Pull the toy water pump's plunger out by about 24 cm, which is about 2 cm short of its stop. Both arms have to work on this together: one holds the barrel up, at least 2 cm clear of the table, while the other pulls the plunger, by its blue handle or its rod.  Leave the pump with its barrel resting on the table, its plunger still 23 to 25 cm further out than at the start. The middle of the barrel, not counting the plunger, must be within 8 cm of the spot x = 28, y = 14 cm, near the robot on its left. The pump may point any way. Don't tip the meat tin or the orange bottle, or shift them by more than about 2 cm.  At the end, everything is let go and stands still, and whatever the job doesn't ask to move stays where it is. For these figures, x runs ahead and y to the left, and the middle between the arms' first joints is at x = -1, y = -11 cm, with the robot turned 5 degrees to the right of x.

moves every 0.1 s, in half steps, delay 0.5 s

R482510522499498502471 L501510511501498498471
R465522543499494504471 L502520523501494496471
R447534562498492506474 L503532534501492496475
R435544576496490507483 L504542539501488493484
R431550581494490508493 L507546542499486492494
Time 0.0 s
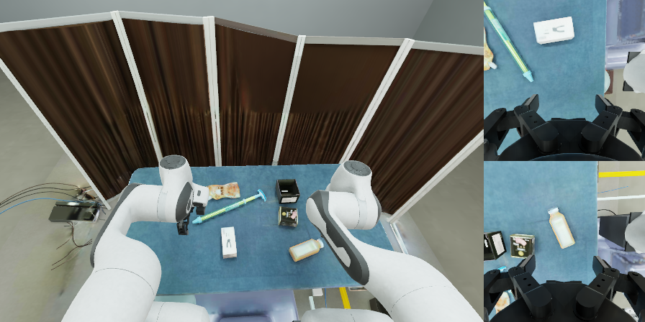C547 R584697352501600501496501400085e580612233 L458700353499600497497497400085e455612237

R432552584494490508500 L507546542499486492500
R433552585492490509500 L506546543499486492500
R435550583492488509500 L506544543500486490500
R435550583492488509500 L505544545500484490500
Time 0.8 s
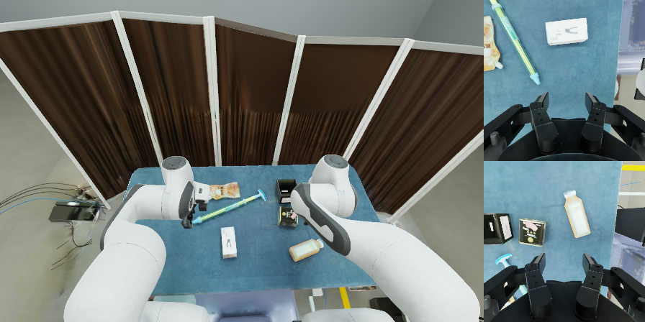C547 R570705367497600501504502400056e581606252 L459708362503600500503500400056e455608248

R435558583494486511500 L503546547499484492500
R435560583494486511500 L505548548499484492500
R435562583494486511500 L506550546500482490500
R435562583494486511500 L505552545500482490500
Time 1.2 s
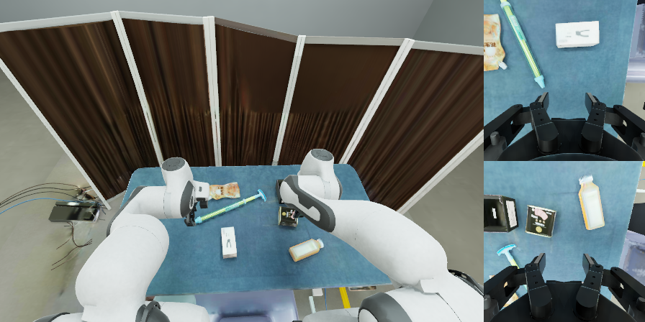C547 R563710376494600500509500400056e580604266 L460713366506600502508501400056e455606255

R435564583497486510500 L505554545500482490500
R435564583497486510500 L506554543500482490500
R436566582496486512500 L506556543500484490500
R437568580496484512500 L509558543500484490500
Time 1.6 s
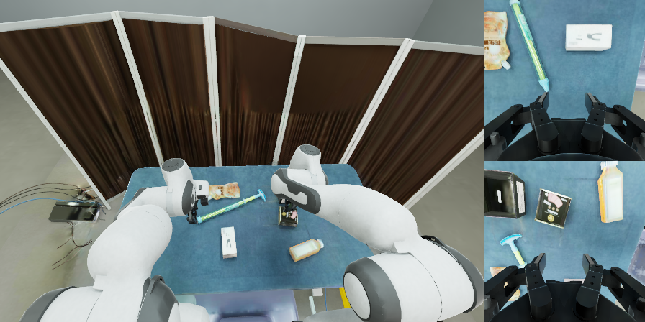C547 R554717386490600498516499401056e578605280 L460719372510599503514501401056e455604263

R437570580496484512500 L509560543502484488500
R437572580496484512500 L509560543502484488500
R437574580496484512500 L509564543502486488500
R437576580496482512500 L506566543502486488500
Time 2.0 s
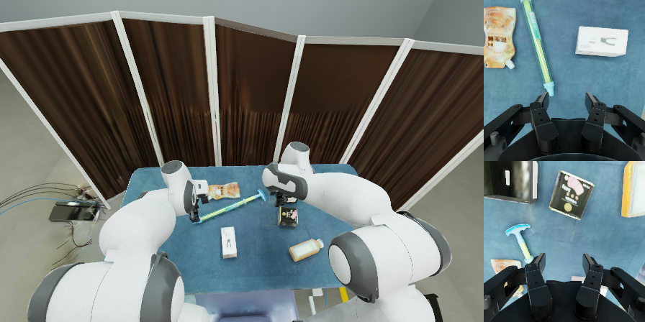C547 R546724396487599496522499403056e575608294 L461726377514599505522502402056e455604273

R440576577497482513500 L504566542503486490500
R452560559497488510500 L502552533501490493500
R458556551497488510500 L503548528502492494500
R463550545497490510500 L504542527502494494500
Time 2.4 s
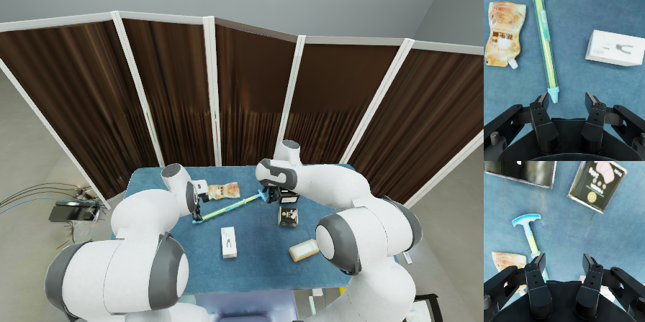C547 R538732405483598493530499405056e573614307 L462733382518598507531501405056e455605282

R466544542497490510500 L503538525502494494500
R470540537495490509500 L502536523502494494500
R475538531496492507500 L502534520501494496500
R477532525495492506500 L503530518
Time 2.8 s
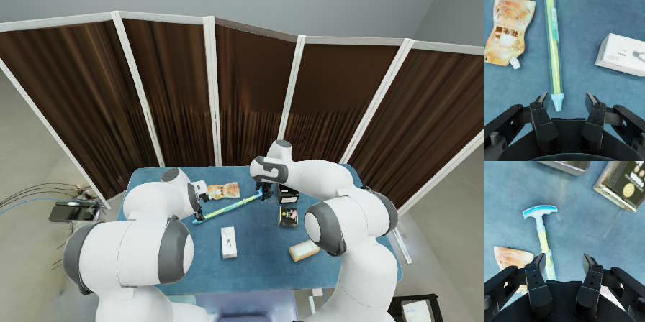C547 R532740414479597491537499407056e571622318 L462741387522597510538501408056e456606291

R479528519495494506500 L505526517503498497500
R480526518494494508500 L506524515
R483524515495494506500 L506522512503498497500
R484522513495494506500 L506522512
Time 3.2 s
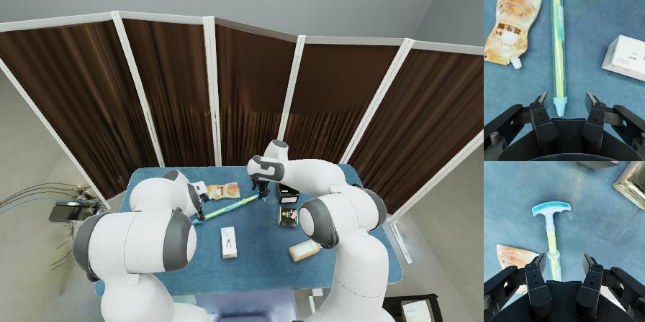C547 R528745419477597490541500409056e570627324 L462745389524596511542500409056e456608297

R484522513495494506500 L506520512503498497500
R487518510495496506500 L507518511
R489516507493498505500 L506514508
R492512504493498505500 L505512507
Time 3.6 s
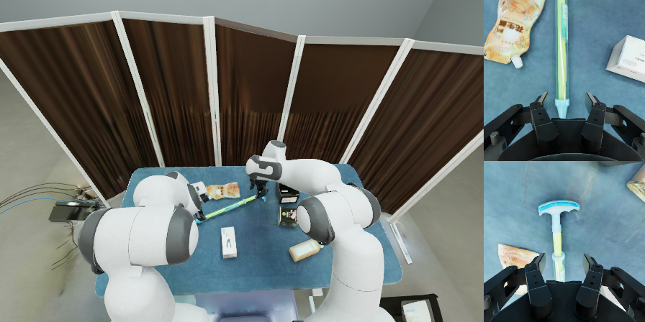C547 R526748421476597489543501410056e569630327 L462748390525596512544499410056e456609300

R493510502493498505500 L505510507
R493510502495498506500 L505508507
R493510502495498506500 L503508505
R495510503 L502506504
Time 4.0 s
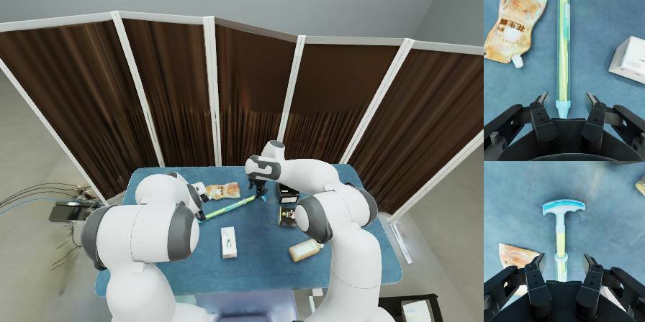C547 R525750423476596489545501411056e569632329 L462749391526596512545499411056e457610302

R497508503 L500504503
R497506503
hold
hold
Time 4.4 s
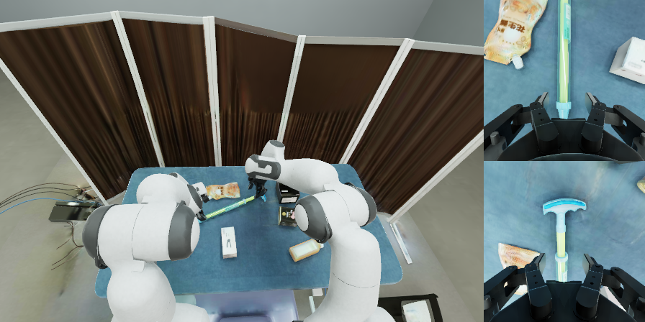C547 R525750423475596488545501411056e569632330 L463750392526596513545500411056e457610303

R498496499
R500496497
R503498497
R503498497
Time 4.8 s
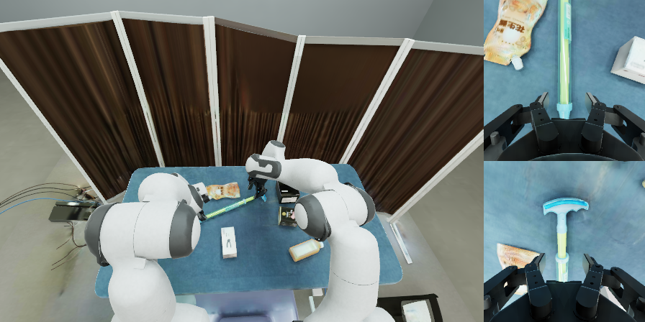C547 R524752423473595486546500411056e569634331 L463751392526596513545500411056e457610304

R503498497
R503498497
R503498497
R502516501 L517516511
R502530504 L530530520
R503534505 L532534524
R502546507 L525548520
R501552511 L516552515
R500552516 L507552511
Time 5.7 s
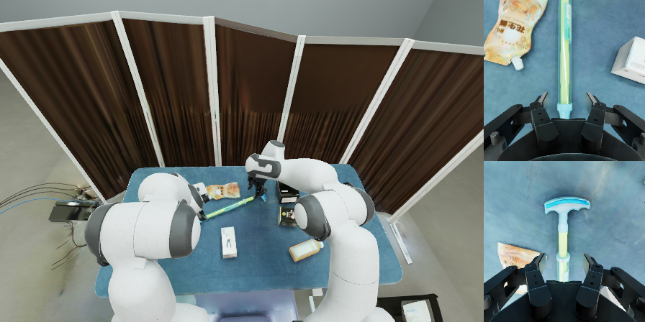C547 R524752423473595486546500411056e569634331 L463751392527596513545500411056e457611304

R499548517 L502548510
R498542519 L502540510
R498532519506500499500 L502530510
R496528520506500499500 L501524508
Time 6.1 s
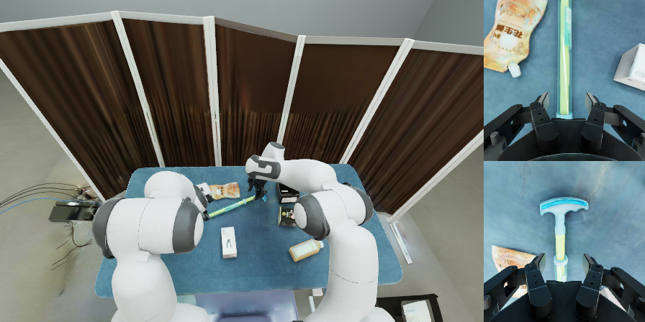C547 R524755422473595484546498411056e569636332 L467755394527595514545500411056e458612308

R496526520506500499500 L499522507
R498528519506500499500 L499522507
R498530519507500498500 L498524506
R496528517507500498500 L496520507
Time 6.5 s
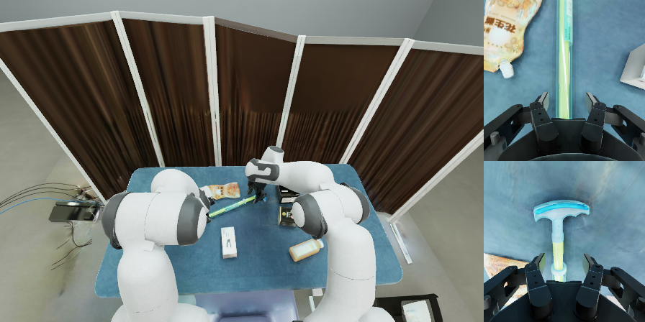C547 R525761422473595484546498411056e569638334 L468761394527596513545500411056e459615313

R496522517507500498500 L496514507
R496516517506500499500 L496510507
R496512517506500499500 L498506506
R496510517506500499500 L498504506
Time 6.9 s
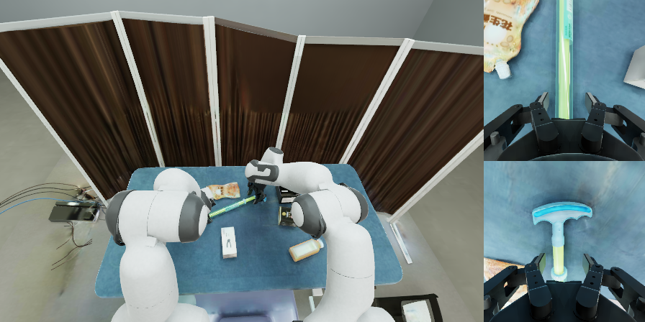C547 R525763422473595484546498411056e569640335 L468763395526596513545500411056e459617315

R496510515 L499504504
R496508507 L499504504
R497506503 L497504503
hold
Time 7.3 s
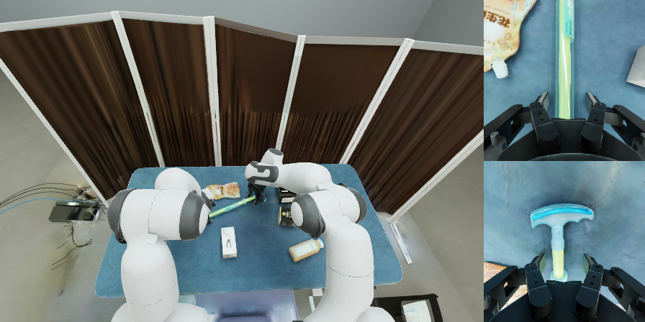C547 R525765422473595484546498411056e569641336 L468765395526596513545500411056e459618317

hold
R504498501
R504498501
R506498499
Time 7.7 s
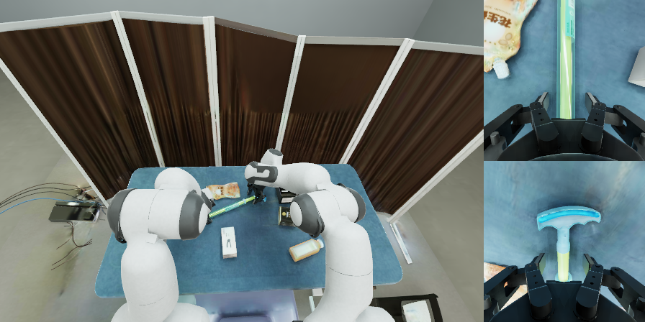C547 R524766424473595486546500411056e569642337 L468765395527596513545500411056e459618317

R504500498
hold
hold
hold
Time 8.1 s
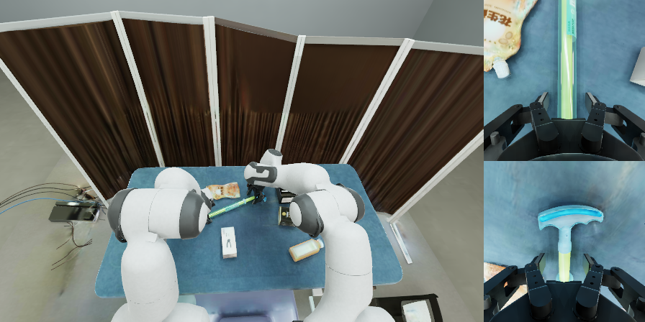C547 R524766424473595486546500411056e568642337 L468766396527596513545500411056e458618318

R500500497501500498460 L501500498500500500460
R500500497501500498460 L501500498500500500460
R501500498501500498460 L501500498500500500460
R501498498500500500460 L501500498500500500460
R504498498500500500466 L500500500500500500468
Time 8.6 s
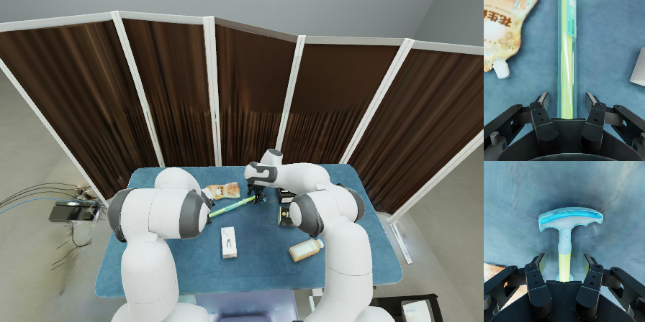C547 R524766425473595486546500411056e568642337 L468766396527596513545500411056e458618318

R504498498500500500476 L501500498500500500474
R504498498500500500484 L501500498500500500474
R504498498500500500484 L501500498500500500474
R504498498500500500484
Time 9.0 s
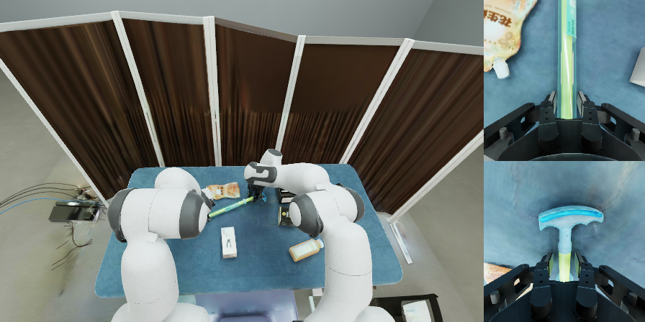C547 R524766424473595486546500411029e568642337 L468766396527595513545500411029e458618318

R503498497
R501498498
R501498498
hold
R501484496 L498484496
R499470494 L497470495
R491444485 L490444487
R485420475 L483420473
R463402447 L463400444497498500490
R447390423496498499490 L447388416
R437404410494494498490 L441400398494494501490
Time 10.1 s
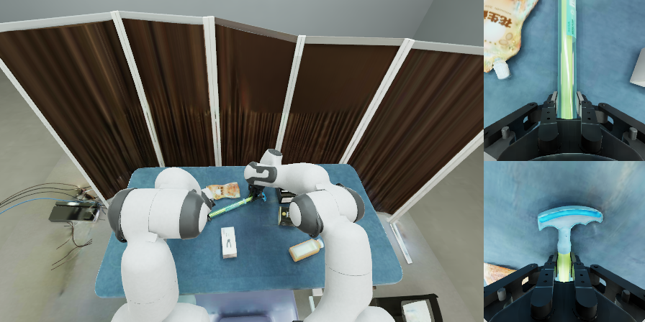C547 R524766425474595487546500411016e568642336 L468765396527595514545500411026e458618317

R433422404494492498490 L440418390494492501490
R436440407494492498490 L443438392493492499490
R438460408494492498490 L445456393494490498490
R437472413494492498490 L445468396494490498490
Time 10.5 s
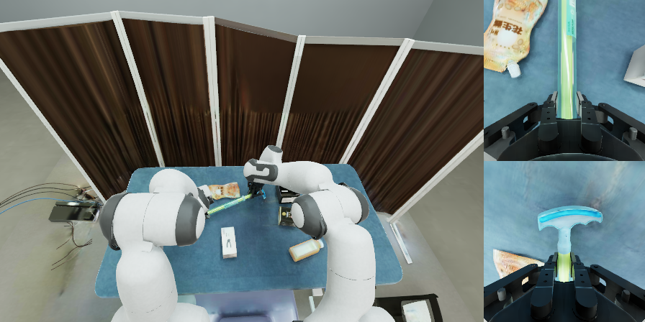C547 R521757424473596489546502411016e568637333 L465757395526595516545502411026e458614310

R436480417494490498490 L446474399496490499490
R434484420496490499490 L442480401496490499490
R431488423496492499490 L440484402496490499490
R431490423498492499490 L441486405496490499490
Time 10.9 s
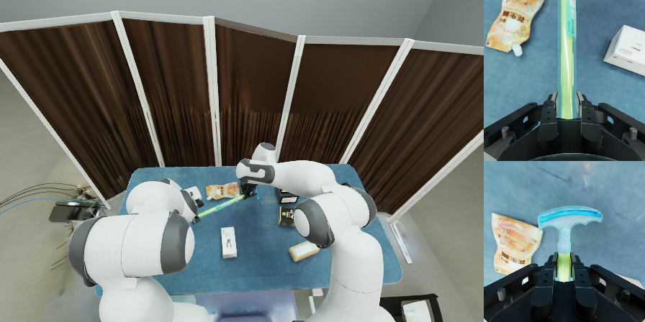C547 R511746414474596488549502413016e566628325 L456746383525595516548502412026e455607293

R431490423498492499490 L441488405498490499490
R432490422498492499490 L442488406498490499490
R438490424498494499490 L447488410500492497490
R457490442 L462486430498494496490
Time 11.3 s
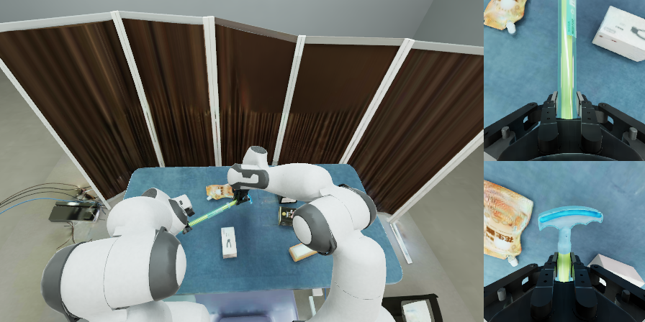C547 R502744404475596485554501416016e564625321 L448744370524596517552501415026e453605281

R466490447 L468486438
R472490452498500499490 L473486447
R474492456 L475488451500498497490
R476494460 L477490455
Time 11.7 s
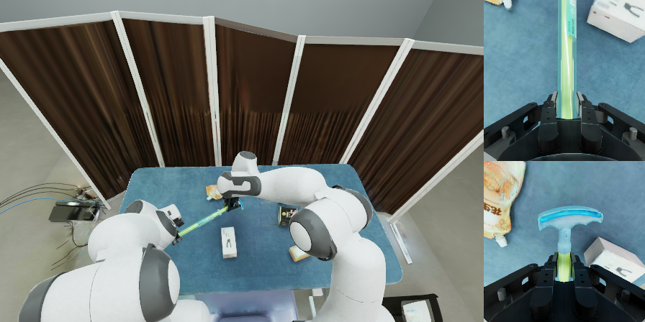C547 R491745394475595483558501418016e561624318 L439744358523596517557501418026e453604271

R479494462498500499490 L479490460
R482494468 L482490465
R486494470 L484490469
R489494473 L487490471
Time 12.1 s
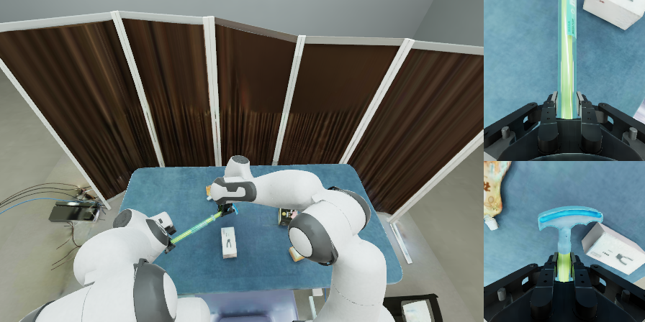C547 R485744387476595483559501420016e559622316 L434744350523596518558501419026e454604264

R489494473 L487490471e517506470
R491496477 L489490476e517504473
R492496478 L492490478
R494496482 L494490482
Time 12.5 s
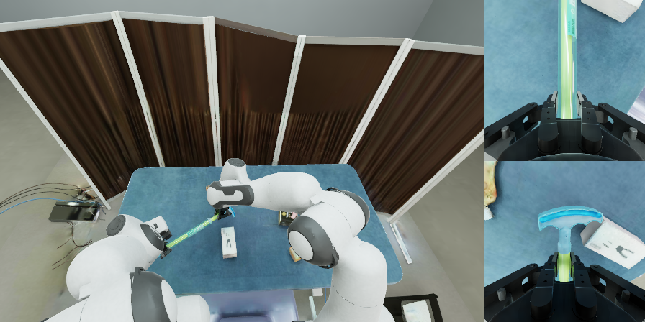C547 R481744384476595483560501420016e558622314 L431744346523596518559501419026e455605260

R497496485 L499490486
R499496486 L500490487
R500496487 L500490490
R499496489 L500490490
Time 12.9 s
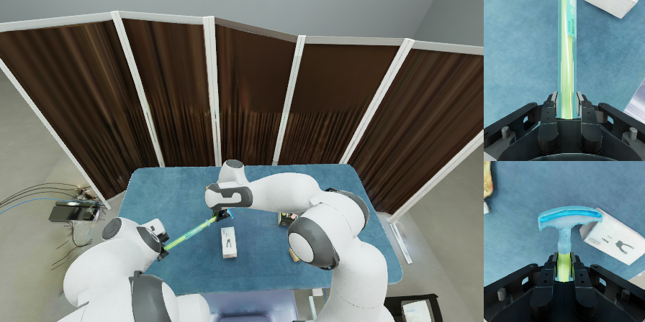C547 R480744381476596483560501420016e558621314 L429744344523596518559501419026e456605258

R499498489 L500490490
R498498490 L500490490
R498498493 L501492493
R498500496 L501492496
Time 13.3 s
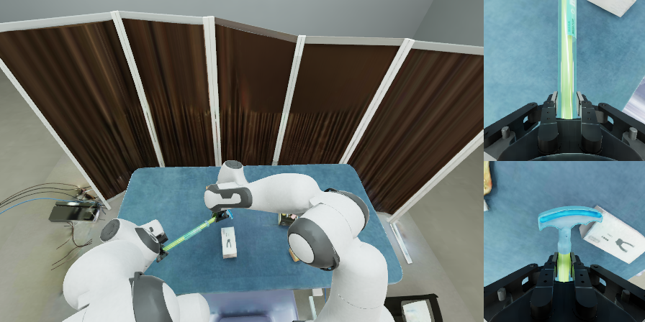C547 R479744381476596483560501420016e557621313 L428744343523596518559501419026e456605258

L503494497
L504496498
R500504503 L504498501
R500504503 L504500501
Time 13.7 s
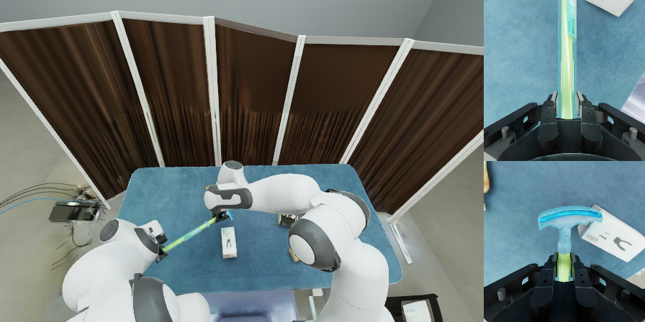C547 R479743380477596483560500420016e558620312 L428743342523596518559501419026e457605257

R499504504
R499504504
R499502504
R499502504
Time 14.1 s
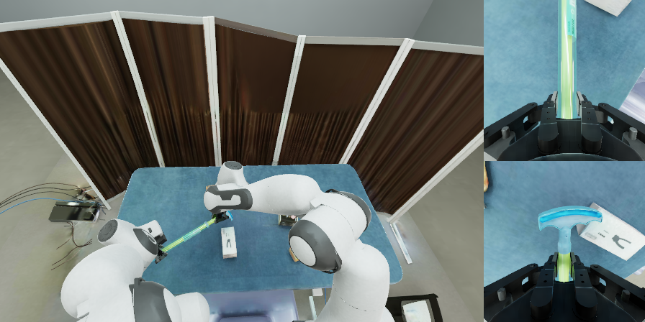C547 R479743379477596483560500420016e558620312 L428742342523596518558501419026e457606255

R497502503
R497502503
R510502513
R521502522
R544500538
R561500552
R574498561
R578498566
R578496566 L496502499
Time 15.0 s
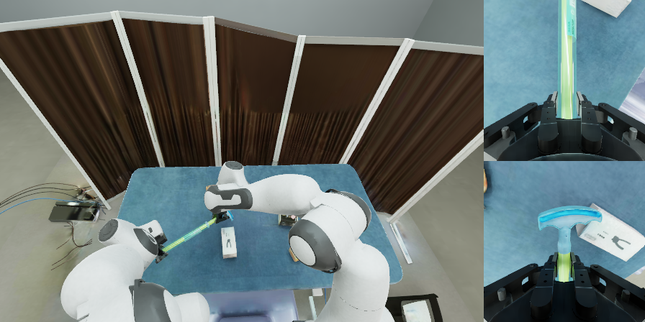C547 R480743379476596482559500419016e558620312 L429742342524596518559501419026e457606255

R573496565 L496502499
R572496564 L496502499
R569496564 L496502499
R571494565 L496502499
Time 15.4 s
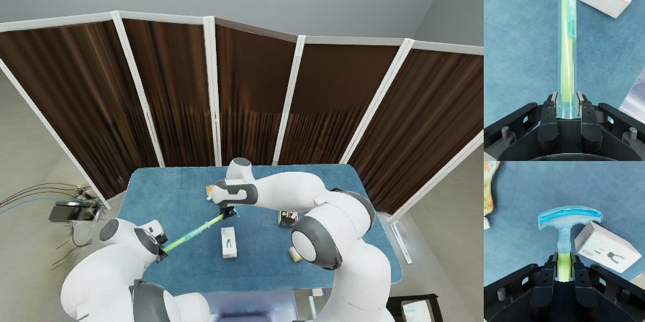C547 R489744385476596483559500419016e560620313 L429742342524596518559500419026e457606255

R572494567 L496502499e510498510
R574494568 L497502500e510498510
R575494569
R575492569
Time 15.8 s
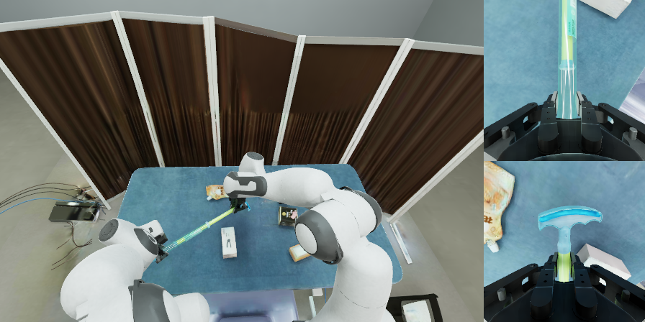C547 R501744394476596483559500419016e564621316 L429742342524595518559500419026e457606255

R575492569
R561492558
R547492546
R532502537 L499512502
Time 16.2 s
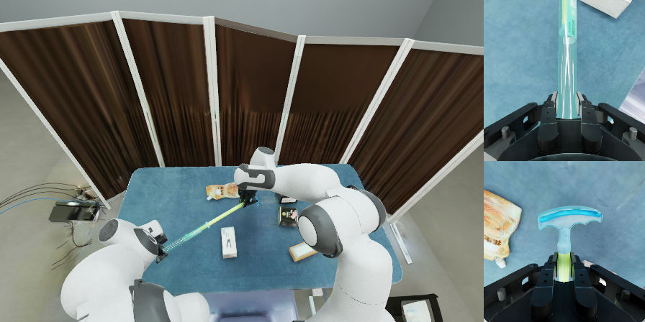C547 R513744403475595483559501419016e567623319 L429742342524595518559500419026e457606255

R524510530 L499520502
R515538525 L499548502
R511562522 L497570503
R508556519 L498564506
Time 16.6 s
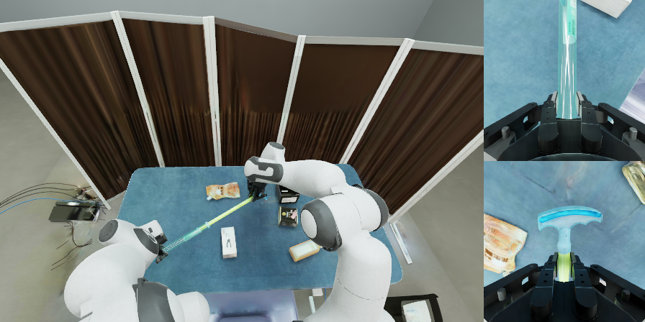C547 R523744411475595483559501419016e570625322 L429742342524595518559501419026e458606256

R505560519 L495568503
R502554520 L492562506
R502546523505498497490 L491558511
R501536521505498497490 L490548510
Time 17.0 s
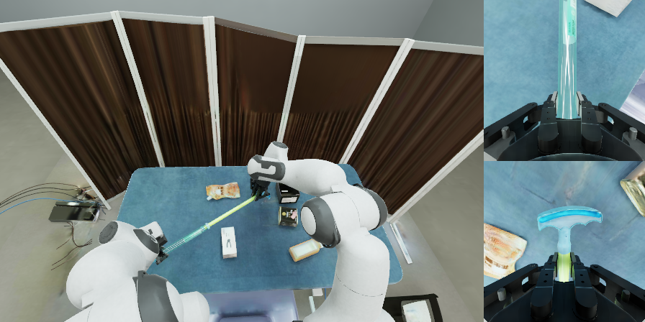C547 R527747413475595482559500419016e571627325 L429745341525595518559500419026e457605260

R501530521505498497490 L490542510498500506490
R499524523505498497490 L488534508498500506490
R498518522505498497490 L488530508498500506490
R498516522505498497490 L488526508499500507490
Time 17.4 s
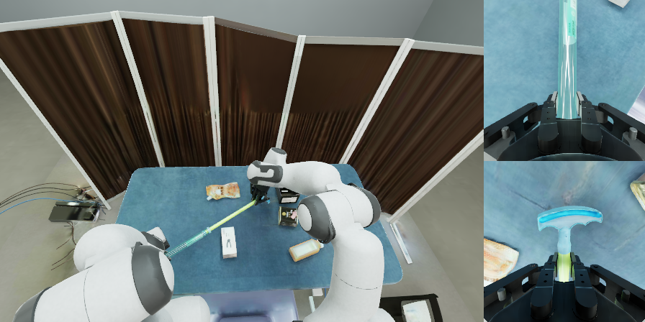C547 R527757412475595480559499419016e570631329 L430755340526595518560499420026e451604272

R498514522505498497490 L489524507499500507490
R498514522505498497490 L488524506499500507490
R496516520 L488522506499500507490
R498510519 L488516506499500507490
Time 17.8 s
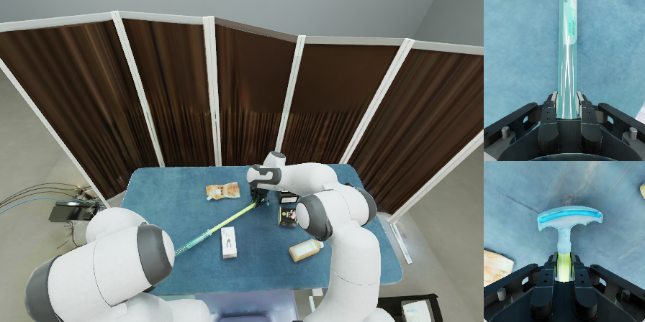C547 R528763412475595480559499419016e570634331 L430761341526595518560499420026e449605283

R498504519 L488510506498500506490
R498498519 L488506506498500506490
R498498519 L489502504499500507490
R498498519 L489502504499500507490
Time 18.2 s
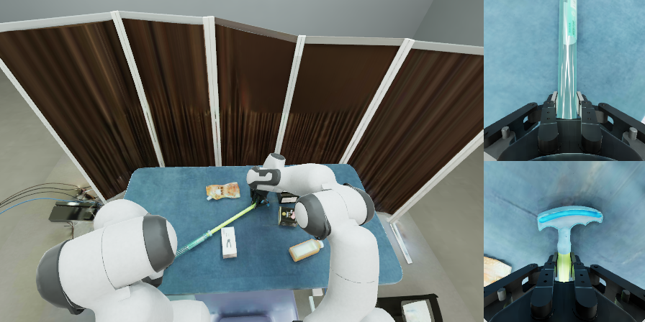C547 R528765413475595481559499419016e570635332 L430764341526595518560499420026e448606289

R496500517 L489500504499500507490
R499500514 L489500501499502507490
R499500507 L492500501
L496502499
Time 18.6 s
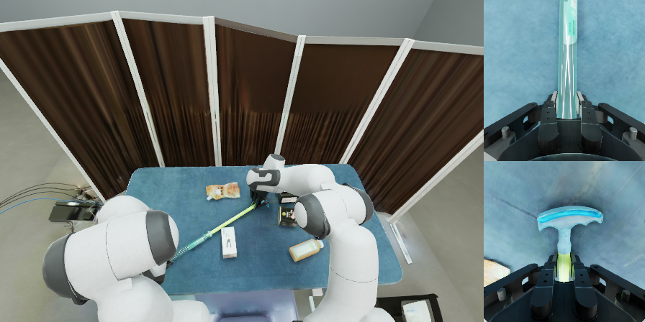C547 R528766413475595481559499419016e570636333 L430765341526595518560499420026e448607292

L498502499
L500500497
R501500498499500502536 L500500497500500500526
R501500498499500502536 L501500498500500500526
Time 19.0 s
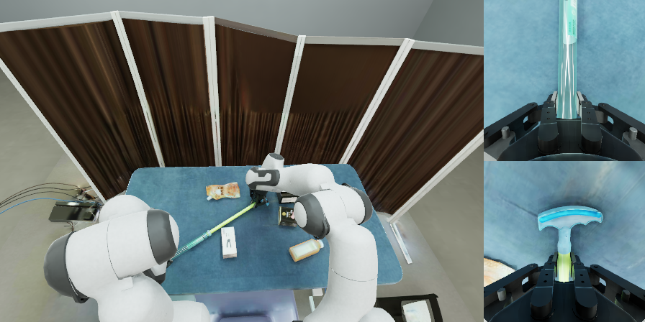C547 R527766415476595482560500420016e570637333 L429765342524595518560500420026e448607293

R501500498499500502536 L501500498500500500526
R500500497499500502527 L507500498500500497518
R497500497499500502518 L508498499501502496508
R495500496499500502509 L508498499
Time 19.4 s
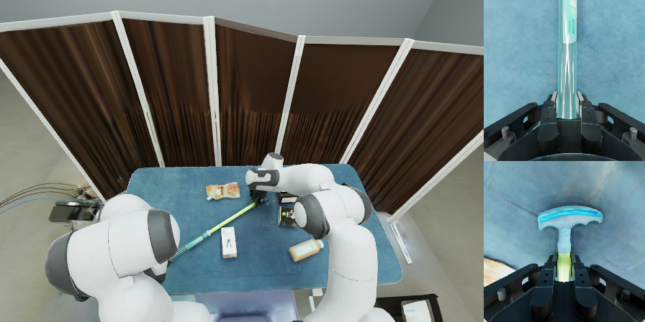C547 R527766415477596483560500420016e570637333 L428766342523596518560500420026e448607293

R495498496 L508498499
R495498496 L508498499
R497498497 L508498499
L507498501
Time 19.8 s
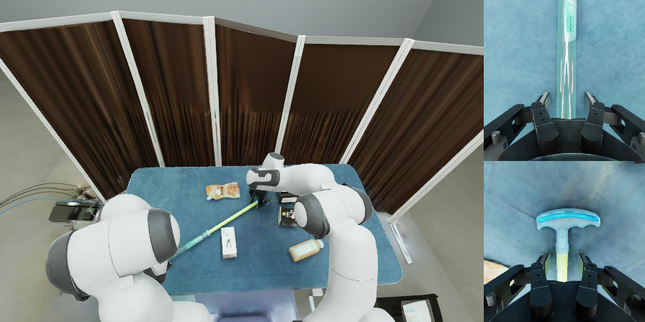C547 R528766415477596483560500420048e570637334 L427766342522596517560501420052e448607293

L503498500
hold
hold
R498470499 L499468502
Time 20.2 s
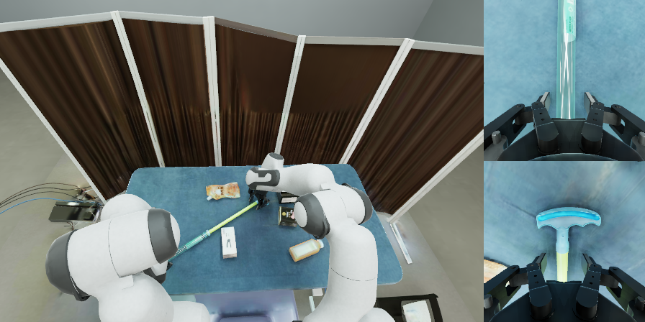C547 R527767415477596482560500420052e570637334 L428766342522596517560501420052e448607294

R498440499 L499438502
R498398506499500502533 L500396510501496498533
R500362510500500500533 L503362518504492498533
R500356518500500500530 L503358525507490498530
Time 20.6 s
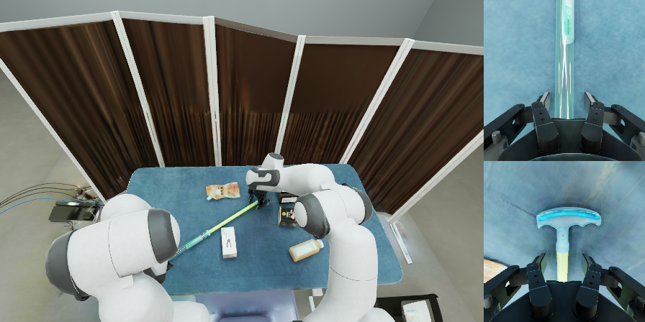C547 R527767415477596483560500420052e570637333 L429766342524596517559500420052e448607293

R501364521498502499521 L503364531509490502521
R504410511498502499512 L505408519507490504511
R504454501 L508450509502492504500
R505486494 L507482498497494503500
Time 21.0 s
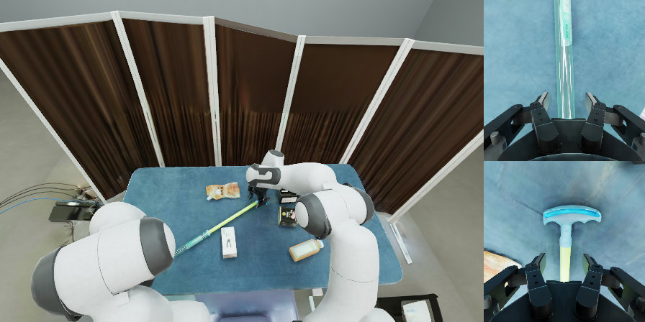C547 R527761417476595482560500420060e571635332 L428760342524596513556497417060e449606283

R503500490 L504498495496494502500
R503500490 L503502497496494502500
R504500493 L500500500497494503500
R502500494
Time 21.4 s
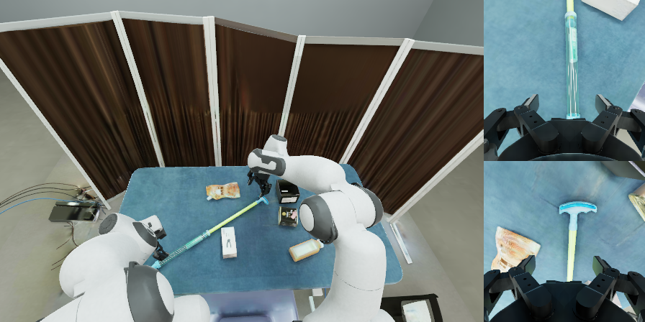C547 R526742421475595484560502420085e571630328 L427742347525595518557500418085e453605261

R503500497
hold
L496498502
hold
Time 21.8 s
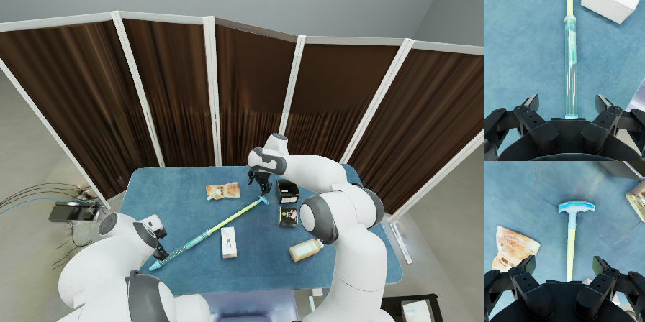C547 R527741420475595482560501420085e572629327 L428741346525595518559500419085e455605258

hold
hold
hold
hold
